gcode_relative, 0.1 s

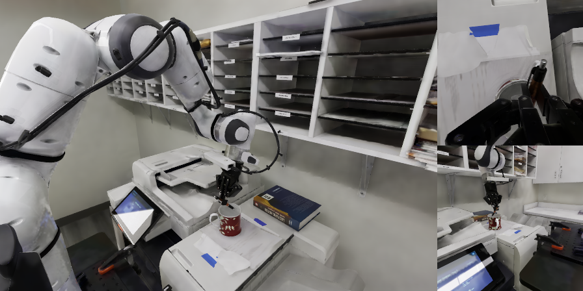R 537 -11 146, -33 6 -94, 20 98 -1, 15. Camera 10 -467 616, 70 63 -33, 67 -74 -1

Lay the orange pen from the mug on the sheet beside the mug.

G91 G1 X0.1 Y-5.8 Z10.6 A-0.3 B-2.7 C1.0 S0.4
